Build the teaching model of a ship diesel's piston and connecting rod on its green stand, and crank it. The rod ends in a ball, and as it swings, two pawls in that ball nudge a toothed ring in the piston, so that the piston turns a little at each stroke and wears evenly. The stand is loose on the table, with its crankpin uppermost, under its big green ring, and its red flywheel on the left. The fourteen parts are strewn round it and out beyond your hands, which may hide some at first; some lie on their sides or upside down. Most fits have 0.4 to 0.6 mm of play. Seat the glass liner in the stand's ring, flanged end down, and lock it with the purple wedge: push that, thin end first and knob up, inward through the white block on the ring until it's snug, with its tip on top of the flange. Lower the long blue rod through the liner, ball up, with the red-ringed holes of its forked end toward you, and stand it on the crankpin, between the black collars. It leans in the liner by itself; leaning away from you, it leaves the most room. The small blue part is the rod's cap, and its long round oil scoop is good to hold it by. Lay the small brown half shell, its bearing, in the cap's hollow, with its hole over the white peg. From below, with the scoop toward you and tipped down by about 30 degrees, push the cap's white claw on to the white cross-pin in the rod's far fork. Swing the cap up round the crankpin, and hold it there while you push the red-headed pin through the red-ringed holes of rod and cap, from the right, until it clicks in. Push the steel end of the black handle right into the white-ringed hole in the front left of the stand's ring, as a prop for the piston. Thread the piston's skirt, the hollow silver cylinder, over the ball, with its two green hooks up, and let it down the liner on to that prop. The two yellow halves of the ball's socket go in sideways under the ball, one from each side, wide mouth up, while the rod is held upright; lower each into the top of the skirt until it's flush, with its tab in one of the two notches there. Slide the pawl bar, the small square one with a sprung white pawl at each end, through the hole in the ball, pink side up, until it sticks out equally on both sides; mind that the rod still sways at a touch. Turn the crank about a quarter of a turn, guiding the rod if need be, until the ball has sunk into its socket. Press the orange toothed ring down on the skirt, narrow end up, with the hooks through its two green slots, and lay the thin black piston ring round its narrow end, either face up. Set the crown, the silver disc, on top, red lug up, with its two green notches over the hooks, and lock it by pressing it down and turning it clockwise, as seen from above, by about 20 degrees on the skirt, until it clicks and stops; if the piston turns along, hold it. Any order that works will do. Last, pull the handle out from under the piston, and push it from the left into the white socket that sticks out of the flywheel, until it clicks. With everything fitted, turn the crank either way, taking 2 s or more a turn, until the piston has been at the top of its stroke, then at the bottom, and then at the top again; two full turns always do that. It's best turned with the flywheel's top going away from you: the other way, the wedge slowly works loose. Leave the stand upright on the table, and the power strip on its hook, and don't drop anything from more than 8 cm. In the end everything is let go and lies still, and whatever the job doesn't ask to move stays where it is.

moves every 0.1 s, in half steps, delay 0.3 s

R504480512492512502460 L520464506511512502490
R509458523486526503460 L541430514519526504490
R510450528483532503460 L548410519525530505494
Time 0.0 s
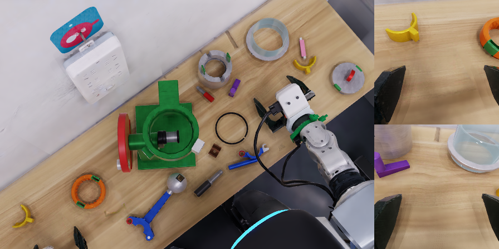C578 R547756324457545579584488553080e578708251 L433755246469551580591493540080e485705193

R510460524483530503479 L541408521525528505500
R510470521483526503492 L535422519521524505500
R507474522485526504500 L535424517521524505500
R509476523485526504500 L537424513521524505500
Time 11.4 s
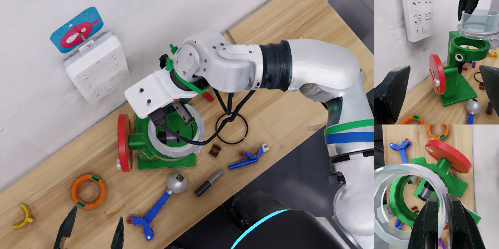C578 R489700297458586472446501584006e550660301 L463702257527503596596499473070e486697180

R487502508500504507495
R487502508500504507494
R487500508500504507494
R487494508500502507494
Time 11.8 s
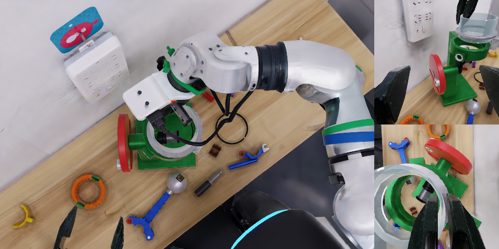C578 R488702297458586472445501583006e549661301 L463702257527503596596499473070e486697180

R487488508501502506494
R489490509501504506494
R489490509501504506494
R490490508501504506494
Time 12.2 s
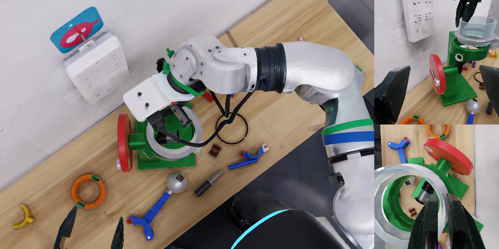C578 R488703297458586471444501583006e549662301 L463702257527503596596499473070e486697180

R492490509501504506494
R495492504
R496494502
hold
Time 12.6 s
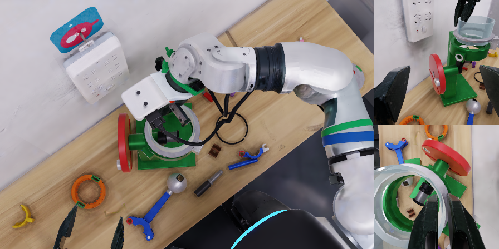C578 R487703298457586472445500584006e548662301 L463702257527503596596499473070e486697180

hold
hold
hold
R500504500
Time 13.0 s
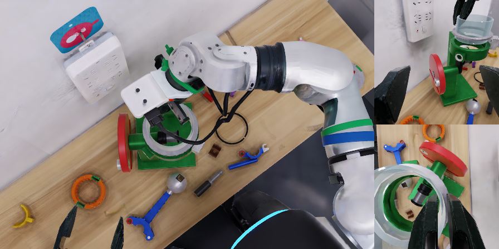C578 R487702298456585473446499584006e548662301 L463702257527503596596499473070e486697180

R499510502498500499494
R500514500
R502514501
R504514501
R504514501
R504514501
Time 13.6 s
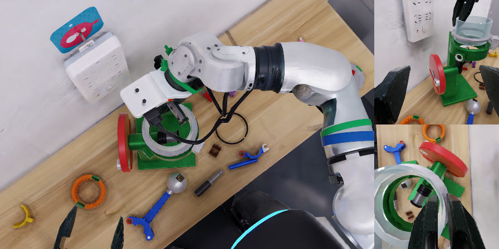C578 R486703298456585472446500584006e548663301 L463702257527503596596499473070e486697180

R504512501
R501512498
R501514498
R500516500
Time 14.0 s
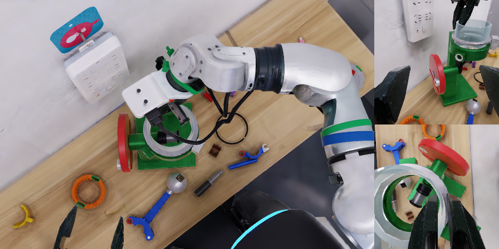C578 R487705299455585472447500585006e549664301 L463702257527503596596499473070e486697180

R498516499
R498512499
R500506500
R500504500
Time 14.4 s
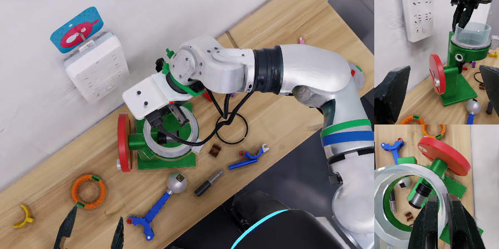C578 R487707299456585472446500584006e549665301 L463702257527503596596499473070e486697180

R500504500
R500504500
R500504500
R500504500
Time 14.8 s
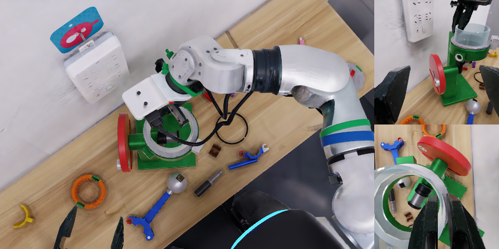C578 R487708299456585472446500584006e548665301 L463702257527503596596499473070e486697180

R500504500
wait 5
R500504500500500500514
R500504500500500500513
R501502498500500500509
hold
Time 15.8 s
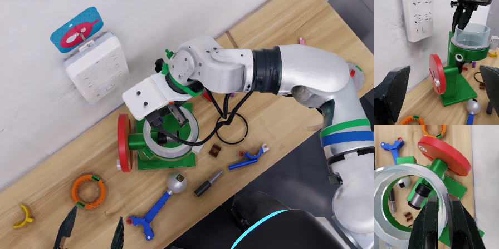C578 R486708299456585472446500584006e548665301 L463702257527503596596499473070e486697180

hold
hold
R503472499
R501444498
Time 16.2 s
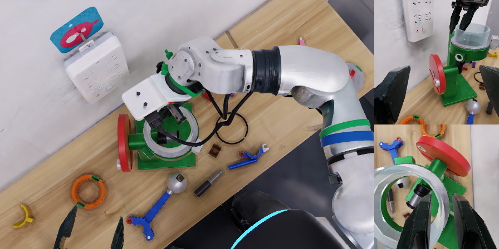C578 R486708299455585472446499584018e548665301 L463702257527503596596499473070e486697180

R513430506498512503500
R526434508495524507500
R540448513497534508500
R540454513498536511500
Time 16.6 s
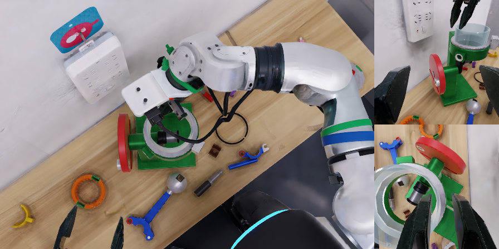C578 R487705300456586474447498584018e548663301 L463702257527503596596499473070e486697180

R543482515498540511500
R543504515498540511500
R543528515500540510512
R542538517499538512512
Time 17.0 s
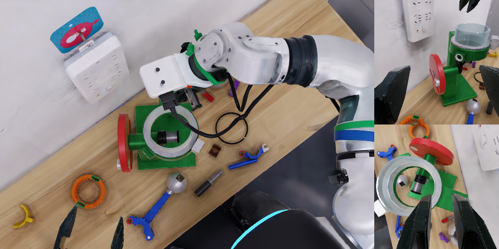C578 R494695304447583484467497594018e557660302 L463702257527503596596499473070e486697180

R539548517501536513507
R534550521504534512500
R521536515502526511500
R519534515504524512500
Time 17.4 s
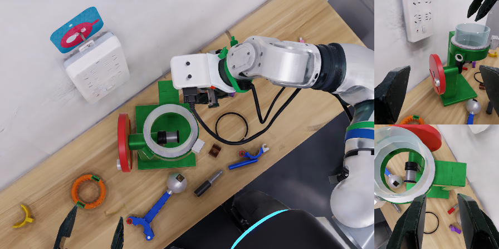C578 R503703307441581498492497600029e567669301 L463702257527503596596499473070e486697180

R525544517502526511500e543528474
R524544514503524509500e540524474
R522544518502526511500
R523550516502528511500
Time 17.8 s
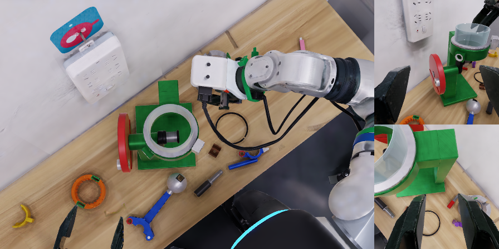C578 R509712310439578510511496599030e574677297 L463702257527503596596499473070e486697180

R523548516502526511500
R521546522505526511500
R526552525505528511500
R527550524504526508500
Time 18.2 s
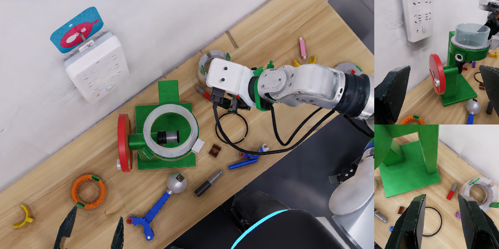C578 R515723312438576519528498596030e582683291 L463702257527503596596499473070e486697180

R529550525504528508500
R527550524504528508500
R530552520503526507500
R520530516505516503500
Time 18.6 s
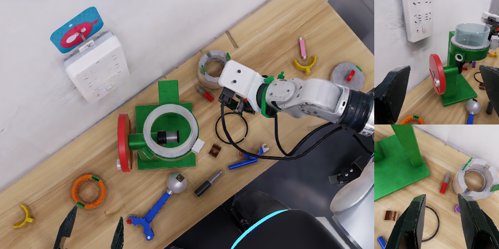C578 R519733315439573530543499590030e585688285 L463702257527503596596499473070e486697180

R516526511503514502500
R515528506501512503500
R518532503499512502500
R518528503500510500500
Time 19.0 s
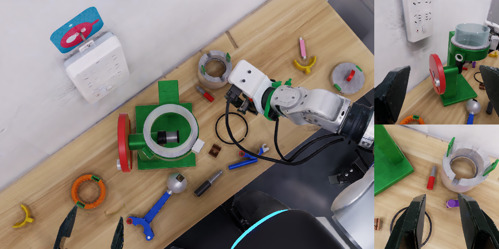C578 R523740319441570540556499583030e587692281 L463702257527503596596499473070e486697180

R513522499500508500500
R513520499500506500500
R511520498499506502500
R511520498499506502500
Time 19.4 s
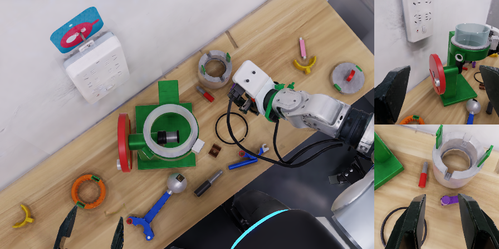C578 R525744320443569545562500579030e587694279 L463702257527503596596499473070e486697180

R509520497499506502500
R508514496
R505510493
R503506492
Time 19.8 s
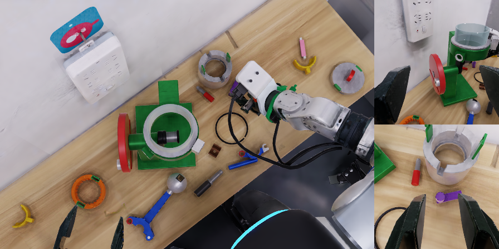C578 R527747321445568548565500576030e586695277 L463702257527503596596499473070e486697180

R501506491
R501506491
R501506491
R501504491
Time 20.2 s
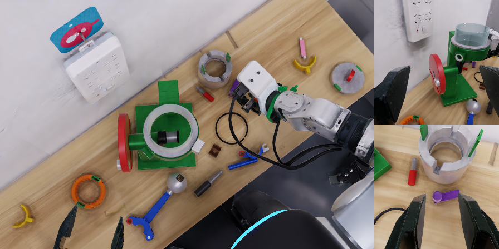C578 R528748322445568549567500575030e586696277 L463702257527503596596499473070e486697180

R499502494
hold
hold
hold
hold
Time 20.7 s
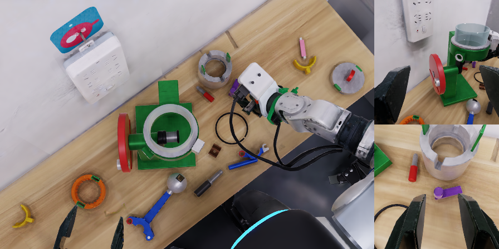C578 R528749321446569548566500575030e586696277 L463702257527503596596499473070e486697180

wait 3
R494516505
R487532508
R488544514
R494544515
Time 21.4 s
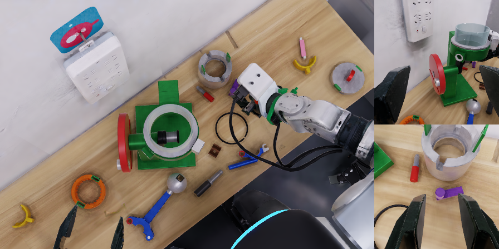C578 R527749321445569548566501575030e586696277 L463702257527503596596499473070e486697180

R496536512
R499530509
R501518506
R502508504
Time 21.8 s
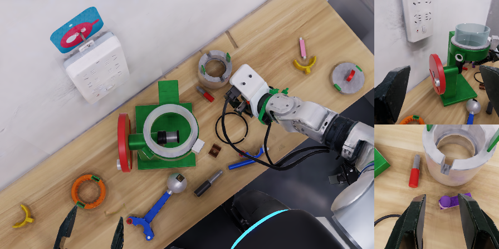C578 R524754322444568548566501575030e582699277 L463702257527503596596499473070e486697180

R503502502500500500470
R502500501500500500470
R502502501500500500484
R503502502500500500489
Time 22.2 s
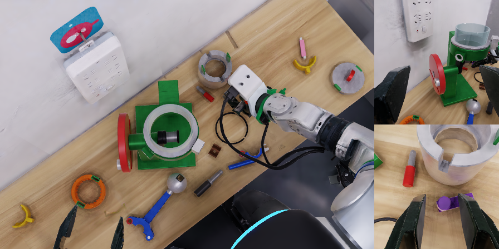C578 R524757323445568548566501575023e579700277 L463702257527503596596499473070e486697180

R503502502500500500489
R503502499499500497489
R503482499
R503462499
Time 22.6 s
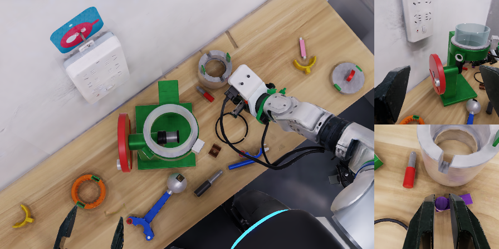C578 R524757323444568548566501575011e579700277 L463702257527503596596499473070e486697180

R497444498
R494438498498502506490
R493458495498502506490
R495478497
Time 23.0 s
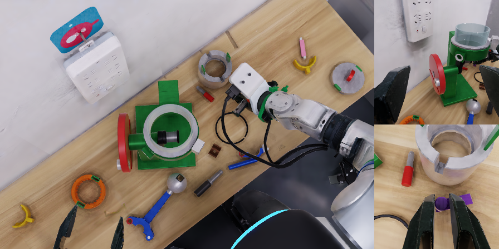C578 R525754323446569548565498576011e581699278 L463702257527503596596499473070e486697180

R494492498
R497494501
R497496501
R497494501
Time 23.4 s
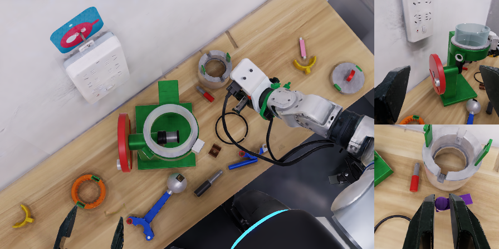C578 R525748323445569548565499576011e583697279 L463702257527503596596499473070e486697180

R497496501
hold
hold
hold
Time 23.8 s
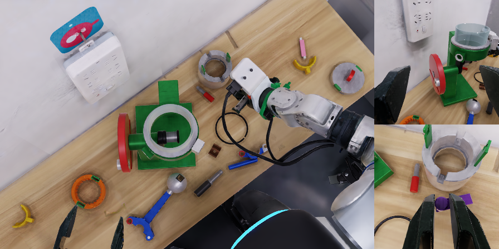C578 R524748323445569548566500575011e584697279 L463702257527503596596499473070e486697180

hold
R503474478500484500490
R506448453500468500490
R505430436500456500490
R496426432499454502490
R494430435499454502490
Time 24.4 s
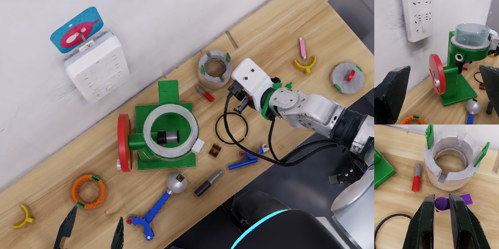C578 R526745322443569546563500578011e586695279 L463702257527503596596499473070e486697180

R493436437499456502490
R493442444499456502490
R494446449501456503490
R490454454501456503490
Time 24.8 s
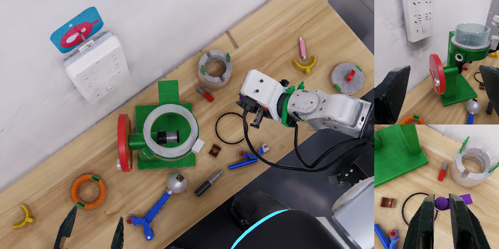C578 R527733311434569529540499592011e594684280 L463702257527503596596499473070e486697180

R491462457501456503490
R489466463502456501490
R490470469503456499490
R490472469503456499490
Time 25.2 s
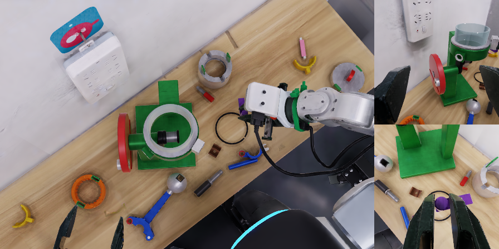C578 R526725303428568512517500599011e597675280 L463702257527503596596499473070e486697180

R494476467503456499490
R496478468502456497490
R494478469504456498490
R496480468502456497490
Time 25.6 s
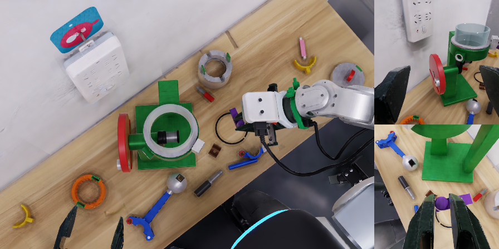C578 R524718295426567490487500599011e596671283 L463702257527503596596499473070e486697180

R498480467502456497490
R497480469502456497490
R497480469502458497490
R496482471501458496490
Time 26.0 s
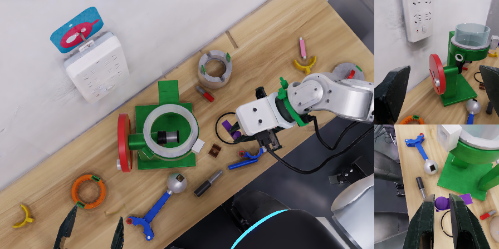C578 R521713289431567471460499592011e593670286 L463702257527503596596499473070e486697180

R498482472501458496490
R499484473501458496490
R500484476502460494490
R494492488502474497490
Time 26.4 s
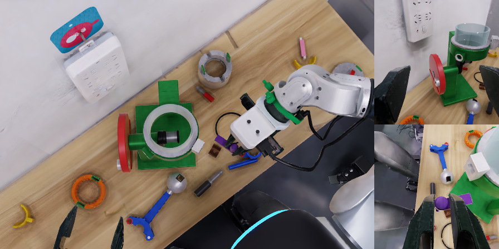C578 R520709283440567455438497579011e590671289 L463702257527503596596499473070e486697180

R490502500502488497490
R489510509501496496490
R486508513502496497490
R485508514502498497490
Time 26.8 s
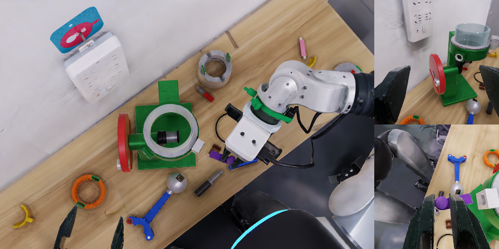C578 R518705277454567441419497559011e584673293 L463702257527503596596499473070e486697180

R491506513
R495504511
R498504511
R498502511
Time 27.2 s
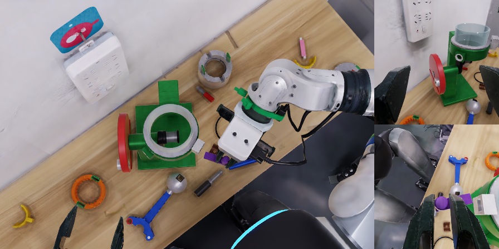C578 R516706277457567439417497556011e581675295 L463702257527503596596499473070e486697180

R498502511
R498500511
R499500509
R499500504
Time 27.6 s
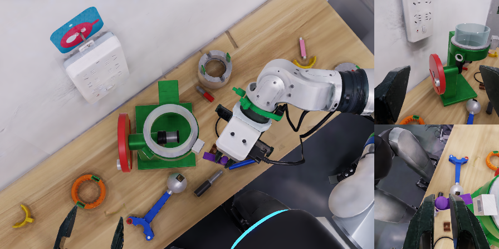C578 R516706277458567439417498556011e580675295 L463702257527503596596499473070e486697180

hold
hold
hold
R498500503499498497490
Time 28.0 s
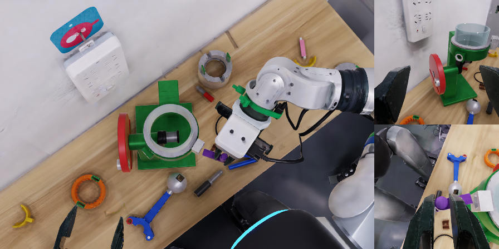C578 R515706278457568440418498557011e580675295 L463702257527503596596499473070e486697180

R495498507498498496490
R497500505
hold
R499502502
R498500503
R495500507
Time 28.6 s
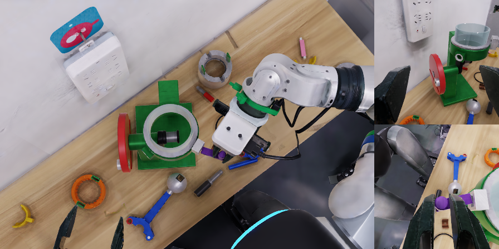C578 R515706279459568440417500556011e578675296 L463702257527503596596499473070e486697180

R497500508
R493500503500512500490
R491498496500526500490
R485498497500534500490
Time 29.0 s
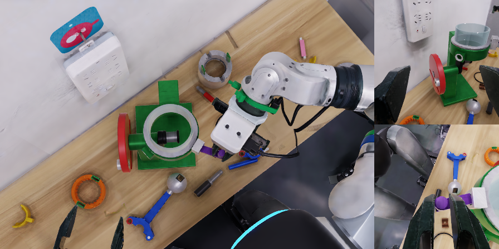C578 R515706280459568440417500556011e578676296 L463702257527503596596499473070e486697180

R484498499500532500490
R486498500499522502490
R493500500500512500490
hold
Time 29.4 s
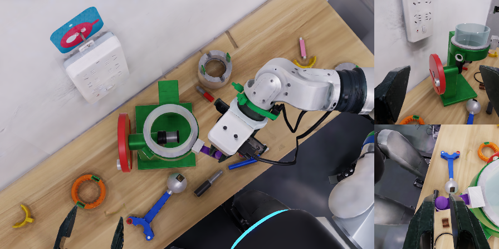C578 R513706280453569444424501565011e579675296 L463702257527503596596499473070e486697180

hold
hold
hold
R495500504501500503508
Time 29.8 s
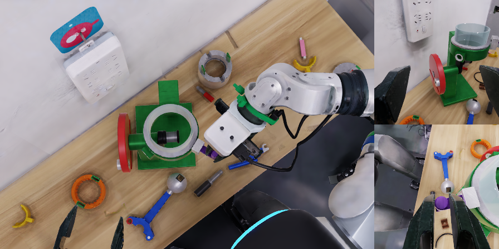C578 R512706280448569449430500572011e579675296 L463702257527503596596499473070e486697180

R488500506502500504500
R486500513504502505500
R487500515507504505500
R487500518507504505500
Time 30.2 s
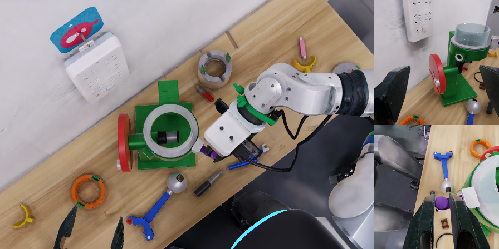C578 R511706280448569449431500572012e579676296 L463702257527503596596499473070e486697180

R486500520508506506500
R486500524509506504500
R486498527511508505500
R487498525509508504500
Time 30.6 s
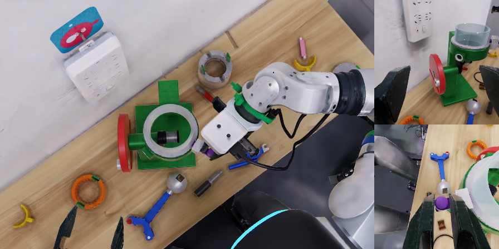C578 R510706281446568450431499573012e578676296 L463702257527503596596499473070e486697180

R484498530511510505500
R482498536513512506500
R482498536513512506500
R483498535514512507500
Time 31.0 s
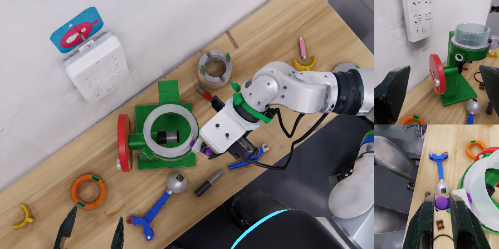C578 R509706281446568451431499573012e577676296 L463702257527503596596499473070e486697180

R483498535514512507500
R483498535514512507500
R483498535514512507500
R483498535514512507500
